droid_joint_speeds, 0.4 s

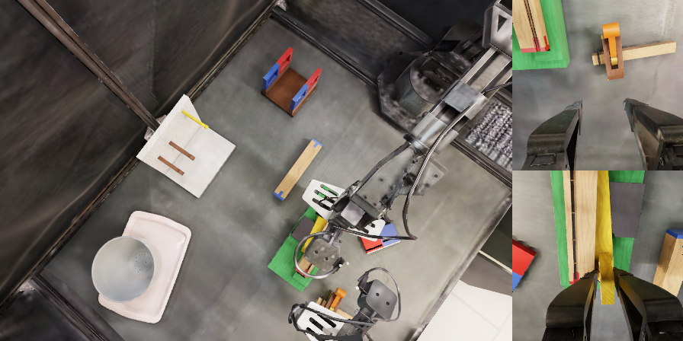R joints 0 8 21 0 58 -7, 3 -92 76, 0 4 -100, 99 13 0, 12. L joints -17 12 9 2 69 -22, -111 91 104, 2 0 -100, -100 -3 -2, 43. Camera 97 35 766, 12 -14 -98, -77 -64 0

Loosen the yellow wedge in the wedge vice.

[-0.01, -0.04, 0.06, 0.00, -0.03, -0.01, 1.00, 0.00, 0.01, 0.00, 0.00, 0.01, 0.00, 0.32]
